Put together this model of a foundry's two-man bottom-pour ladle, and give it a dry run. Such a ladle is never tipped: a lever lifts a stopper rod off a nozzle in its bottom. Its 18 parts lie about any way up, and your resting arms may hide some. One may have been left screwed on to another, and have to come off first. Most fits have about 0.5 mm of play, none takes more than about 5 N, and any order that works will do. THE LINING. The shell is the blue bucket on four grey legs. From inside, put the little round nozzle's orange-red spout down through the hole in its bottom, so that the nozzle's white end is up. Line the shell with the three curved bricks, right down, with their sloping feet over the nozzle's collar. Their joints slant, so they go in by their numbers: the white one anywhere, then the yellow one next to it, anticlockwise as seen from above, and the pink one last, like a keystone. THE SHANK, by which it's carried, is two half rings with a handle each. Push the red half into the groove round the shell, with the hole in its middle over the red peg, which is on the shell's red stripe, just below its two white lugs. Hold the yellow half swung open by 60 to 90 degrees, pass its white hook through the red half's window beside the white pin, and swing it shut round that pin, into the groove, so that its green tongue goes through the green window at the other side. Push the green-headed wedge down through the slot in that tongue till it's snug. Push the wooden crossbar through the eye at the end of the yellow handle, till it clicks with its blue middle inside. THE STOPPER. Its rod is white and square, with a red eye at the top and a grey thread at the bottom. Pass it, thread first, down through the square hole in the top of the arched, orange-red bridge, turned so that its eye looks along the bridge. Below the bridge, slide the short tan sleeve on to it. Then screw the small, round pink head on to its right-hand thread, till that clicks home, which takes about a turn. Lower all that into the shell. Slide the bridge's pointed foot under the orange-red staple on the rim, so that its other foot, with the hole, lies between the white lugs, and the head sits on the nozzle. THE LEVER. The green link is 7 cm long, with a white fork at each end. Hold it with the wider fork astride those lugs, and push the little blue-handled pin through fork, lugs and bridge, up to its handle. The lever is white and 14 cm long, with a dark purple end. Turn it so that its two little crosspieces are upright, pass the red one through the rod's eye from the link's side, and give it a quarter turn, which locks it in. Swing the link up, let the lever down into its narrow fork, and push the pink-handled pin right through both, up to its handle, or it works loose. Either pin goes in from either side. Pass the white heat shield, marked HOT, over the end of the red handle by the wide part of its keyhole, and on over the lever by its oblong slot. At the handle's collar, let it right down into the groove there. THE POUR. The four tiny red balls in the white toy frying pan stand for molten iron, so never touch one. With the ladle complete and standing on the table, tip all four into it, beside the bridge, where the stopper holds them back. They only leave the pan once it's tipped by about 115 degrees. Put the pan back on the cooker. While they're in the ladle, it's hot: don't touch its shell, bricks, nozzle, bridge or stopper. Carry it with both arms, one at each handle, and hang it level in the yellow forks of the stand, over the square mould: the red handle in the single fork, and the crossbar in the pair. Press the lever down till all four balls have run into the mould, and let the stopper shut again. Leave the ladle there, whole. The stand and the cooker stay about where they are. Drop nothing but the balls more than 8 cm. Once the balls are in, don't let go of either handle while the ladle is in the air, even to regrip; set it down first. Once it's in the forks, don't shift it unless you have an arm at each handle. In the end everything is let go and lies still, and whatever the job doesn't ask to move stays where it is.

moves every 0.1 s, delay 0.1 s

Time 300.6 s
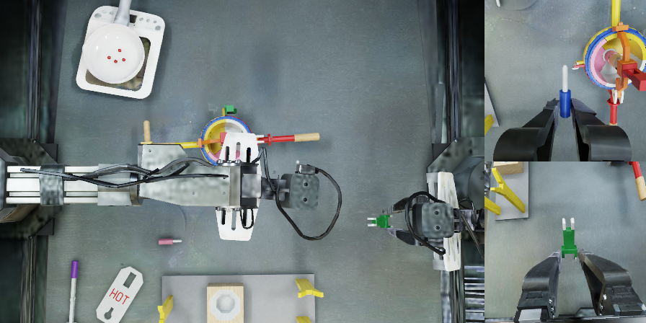C586 R565684236435576494500508600022 L503677248503600500503500600010

R496496501 L536542459499497499491
R496496501 L530547469500498500491
R497497501 L525548475500498500491
R497497500 L518539485500499499491
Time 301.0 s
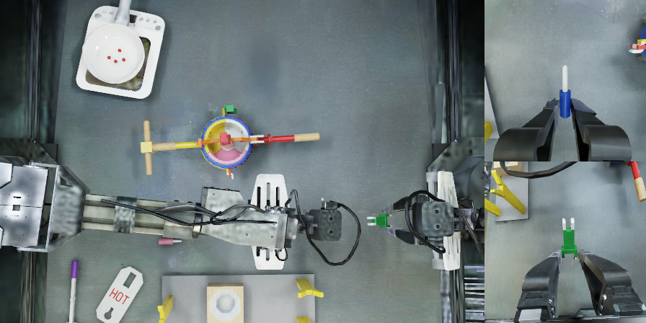C586 R564684237434575494500507600022 L511696237499600500500500600010

R498497499 L514531492
R499498499 L512519496499500496491
L509514498500499496491
L506507499
